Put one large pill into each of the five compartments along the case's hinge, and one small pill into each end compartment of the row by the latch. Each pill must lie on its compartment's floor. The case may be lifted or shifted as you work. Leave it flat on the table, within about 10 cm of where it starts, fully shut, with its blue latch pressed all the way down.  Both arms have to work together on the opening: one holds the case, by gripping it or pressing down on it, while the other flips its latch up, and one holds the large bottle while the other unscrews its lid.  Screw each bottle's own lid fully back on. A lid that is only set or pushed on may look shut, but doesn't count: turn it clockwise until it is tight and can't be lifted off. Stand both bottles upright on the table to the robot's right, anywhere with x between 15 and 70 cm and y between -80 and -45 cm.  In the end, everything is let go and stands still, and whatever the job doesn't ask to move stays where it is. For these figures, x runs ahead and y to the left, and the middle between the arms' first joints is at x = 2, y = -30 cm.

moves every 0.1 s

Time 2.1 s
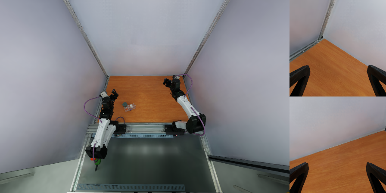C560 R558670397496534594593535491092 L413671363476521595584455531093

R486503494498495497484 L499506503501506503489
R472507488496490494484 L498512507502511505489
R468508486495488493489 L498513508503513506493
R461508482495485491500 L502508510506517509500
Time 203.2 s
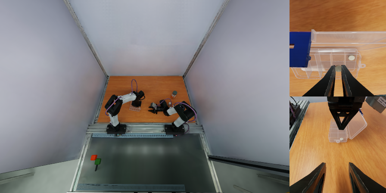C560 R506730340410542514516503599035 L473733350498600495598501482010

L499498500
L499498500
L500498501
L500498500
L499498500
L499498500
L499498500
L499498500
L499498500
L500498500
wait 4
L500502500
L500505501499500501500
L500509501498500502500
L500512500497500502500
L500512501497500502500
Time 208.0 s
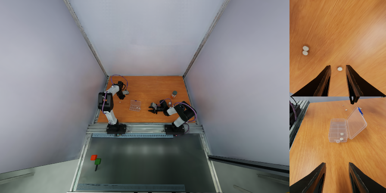C560 R506730340410542514516503599035 L425729379496600504558505419025

L476507528501516499500
L480510523500515499500
L484512519499514499500
L484513521499513498500
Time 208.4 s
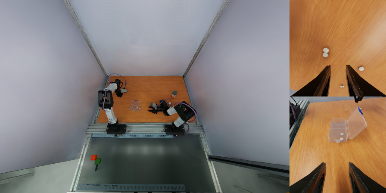C560 R506730340410542514516503599035 L419730387496600506548507413025

L483514519499510498500
L486512512498509498500
L492513508498507498500
L496514505497505497500
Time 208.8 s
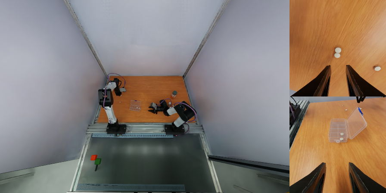C560 R506730340410542514516503599035 L415732392495600506543508410025

L497517502496503497500
L497517502496502497500
L496517501496502497500
L496516502497502497500
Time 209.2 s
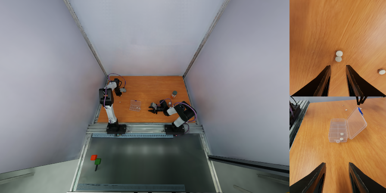C560 R506730340410542514516503599035 L415735392495600504542505409025

L496514502497502497500
L497512501498501497500
L498510500498501497500
L498508500498501497500
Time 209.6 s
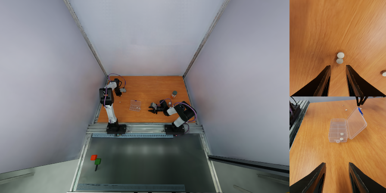C560 R506730340410542514516503599035 L414736393495600503542505409025

L498508499498501497500
L498508499498501497500
L498508499498501497500
L498508499498501497500
L498508499498501497500
L498508499498501497500
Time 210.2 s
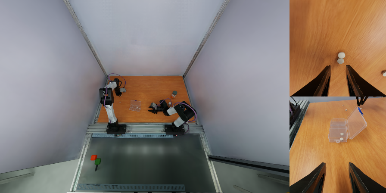C560 R506730340410542514516503599036 L414736393496600503542505409025

L498509499498501497500
L499508499499501497500
L500505499
L502502500
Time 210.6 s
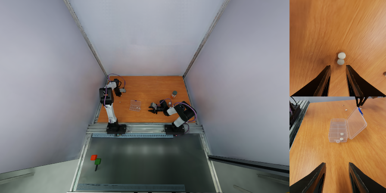C560 R506730340410542514516503599036 L413738393497600502542503409025

L502502499
L502502499
L502502499
L501502499
L502502499
L502502499
L502502499
L501502499
L501502499
L501502499
L501502499
L501502499
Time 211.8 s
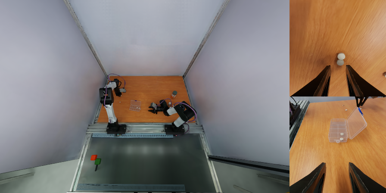C560 R506730340410542514516503599036 L414738393498600502541503409025

L502505499499501499500
L503508499498500499500
L502511499
L502513499497500500500
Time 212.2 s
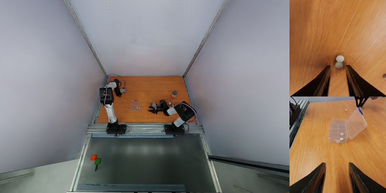C560 R506730340410542514516503599036 L414740392498600500541501409025

L501509500
L501505501
L501501503500500500495
L501501503500500500495
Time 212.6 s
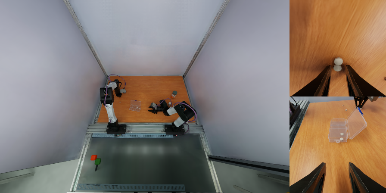C560 R506730340410542514516503599036 L414741392499600499541499409022

L501501503500500500494
L501501502500500500494
L501501502500500500494
L501502501500500500494
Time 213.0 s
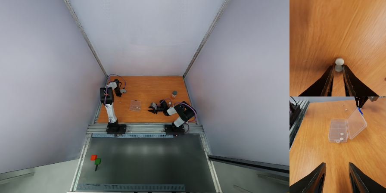C560 R506730340410542514516503599036 L414741392499600499541499409015

L501501501500500500494
L501501501500500500495
L501501501500500500495
L501501500500500500495
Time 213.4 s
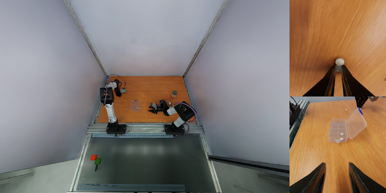C560 R506730340410542514516503599036 L414741392499600499541500409010

L501501500500500500495
L501501500500500500495
L503482498505499501507
L505462496509498501500
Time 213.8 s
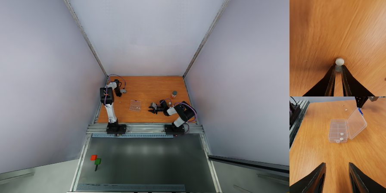C560 R506730340410542514516503599036 L414741392499600499541500409010

L514461485509492501500
L523461477508486501500
L526473474505483501500
L530487470501481500500
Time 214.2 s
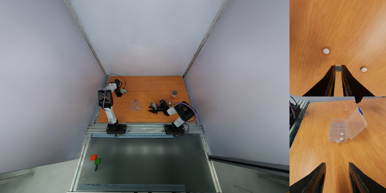C560 R506730340410542514516503599036 L420731385499600504549504413010

L529495467499478500500
L524496468499477501500
L525493469501476501500
L526491470502475501500
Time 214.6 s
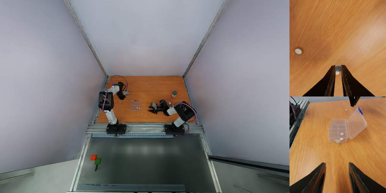C560 R506730340410542514516503599036 L428732375499600499563500423010

L523492470501477502500
L524493470501476501500
L525495468500475501500
L523496468500476501500
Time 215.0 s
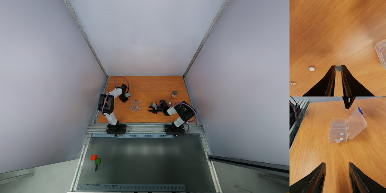C560 R506730340410542514516503599036 L437731365498600497576499435010

L527496469500475501500
L531495471500474501500
L528496474500476501500
L532496478500475500500
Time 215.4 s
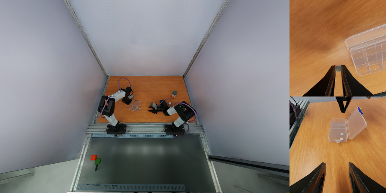C560 R506730340410542514516503599036 L447731358498600497587500450010

L533496483501475500500
L534496486501475500500
L523496490502481500500
L520498494501484501500
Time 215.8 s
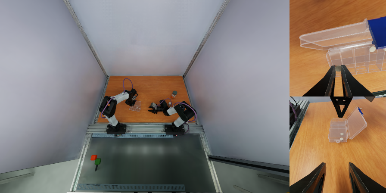C560 R506730340410542514516503599036 L457731353499600496594500465010

L517499497501486501500
L518500498501488502500
L518501498501490502500
L515500498501491502500
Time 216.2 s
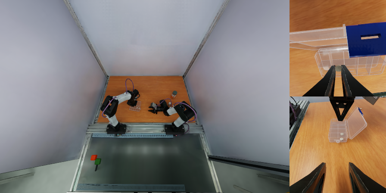C560 R506730340410542514516503599036 L461732352499600495596500473010

L512499500501492501500
L510499500501493501500
L511499500501494501500
L511500500501494501500
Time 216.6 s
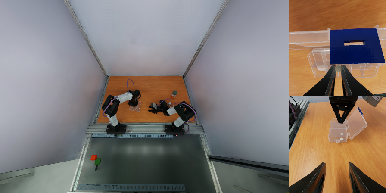C560 R506730340410542514516503599036 L464732351498600495598501478010

L510499500501495501500
L507498500501496501500
L504497501502497501500
L503497501502497501500
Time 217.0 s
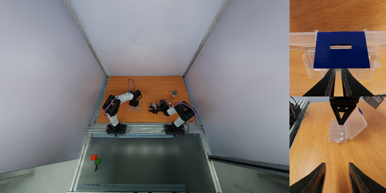C560 R506730340410542514516503599036 L466733351498600495598501481010

L502497501
L502497501
L502497501
L502498501
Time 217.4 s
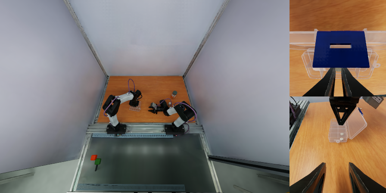C560 R506730340410542514516503599036 L466733351498600495598501482010

L501498501
L500498502
L499498502
L499498502
L499498502
L499498502
L499498502
L499498502
L499498502
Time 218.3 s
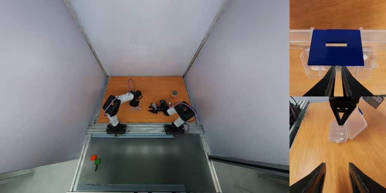C560 R506730340410542514516503599036 L467733351498600495598501483010

L499498502
L500498501
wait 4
L500503500499500501500
L500506499498500501500
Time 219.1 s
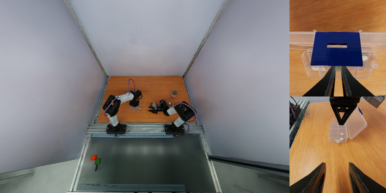C560 R506730340410542514516503599036 L467732351498600496599502483010

L499510499497500502500
L499514498495500503500
L499513498496500503500
L499509499497500502500
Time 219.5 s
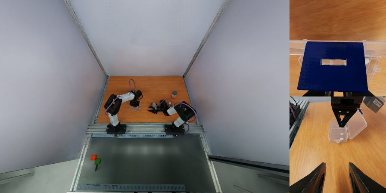C560 R506730340410542514516503599036 L467734352496600494598503483010

L499505498498500501515
L499504498498500501515
L499504498498500501512
L499504498
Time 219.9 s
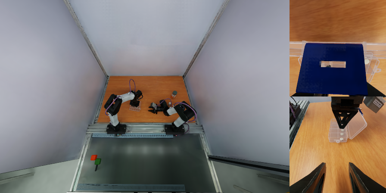C560 R506730340410542514516503599036 L467735352496600494598503483024

L498505498
L498505498
L483494500501499499500
L468483503504499496500
L455483505504499497500
L448487507503500498500
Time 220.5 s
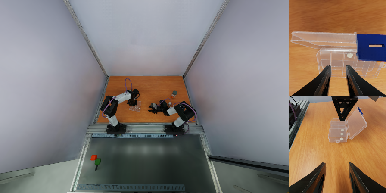C560 R506730340410542514516503599036 L460729354499600498599500487025

L449498506
L460508499497505501500
L463509505497505501500
L466505515499505501500
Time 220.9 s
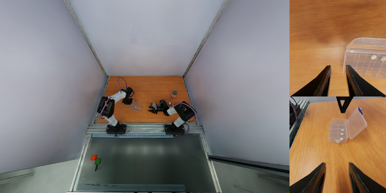C560 R506730340410542514516503599036 L447729357499600498599501488025

L464504523500504500500
L472504521500504500500
L475505526501505500500
L477506529501505500500
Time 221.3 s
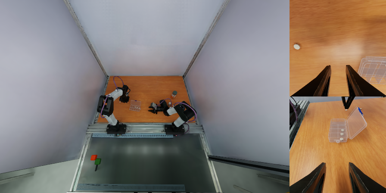C560 R506730340410542514516503599036 L439729364499600499599501489025

L474506537502504500500
L477506531502503500500
L476506530502504500500
L476505531503504500500
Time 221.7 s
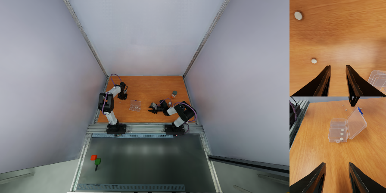C560 R506730340410542514516503599036 L432730374499600501599501489025

L472505538503504500500
L476506531502503500500
L478509529501503500500
L480511524500503500500
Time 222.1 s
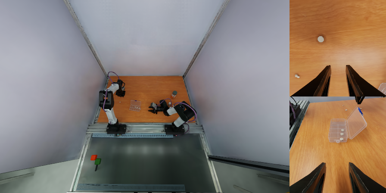C560 R506730340410542514516503599036 L425730385499600505599502489025

L480511524500503499500
L481511520
L484510514
L490512509498503499500
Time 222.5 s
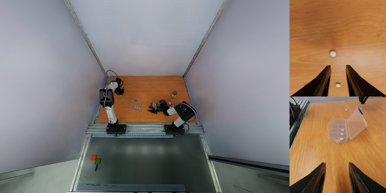C560 R506730340410542514516503599036 L421732392498600506599502489025

L493515504497503499500
L495516502497503499500
L495516501497502499500
L494515502497502499500
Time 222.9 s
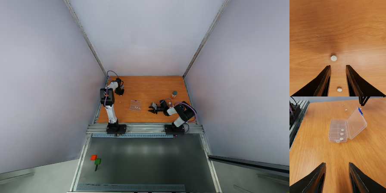C560 R506730340410542514516503599036 L420734392498600503599502487025

L493515503497501499500
L493514504498501499500
L494512501
L495509500
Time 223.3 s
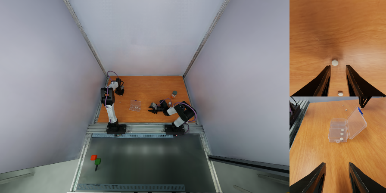C560 R506730340410542514516503599036 L420737393498600502599502488025

L495507500
L495507500
L495507500
L495507500
L495507500
L496506500
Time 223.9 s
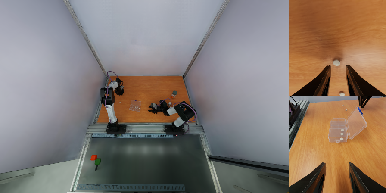C560 R506730340410542514516503599036 L419737393498600501599502487025

L498505501
L501503501
L502502502
L502501502
L502501501
L502501501
L502501501
L502501501
L502501501
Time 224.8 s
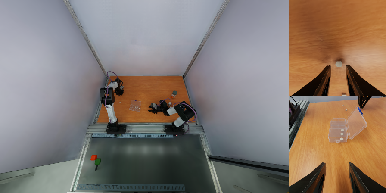C560 R506730340410542514516503599036 L418738393498600501599502487025

L502501501
L502501500
L502501500
L502501500
L502501499
L502501499
L502501499
L502501499
L501504500498501499500
L500508500
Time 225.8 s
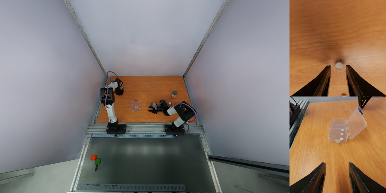C560 R506730340410542514516503599036 L418739393498600501599502486025

L500510500497500499500
L500509501
L500503502
L500502502
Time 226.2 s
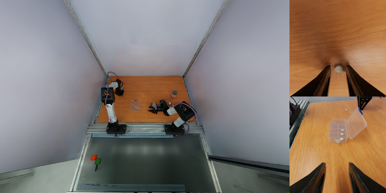C560 R506730340410542514516503599036 L418741393499600499599501486025

L499502502500500499495
L500502502500500499495
L499501502500500500494
L498501502500499500494
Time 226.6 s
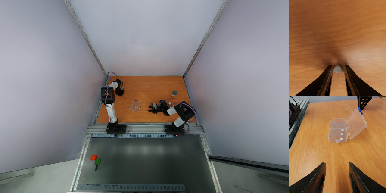C560 R506730340410542514516503599036 L418741393499600499599500486019

L498501502500499500494
L498501502500499501494
L497501502500499501494
L497501502500499501495
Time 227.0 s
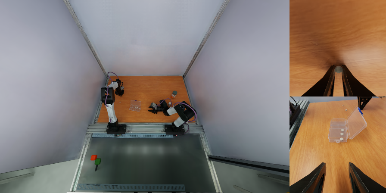C560 R506730340410542514516503599036 L419741393500600499599500486011

L497501502500499501495
L498501502500499501495
L498501502500499501495
L498501501500499501495
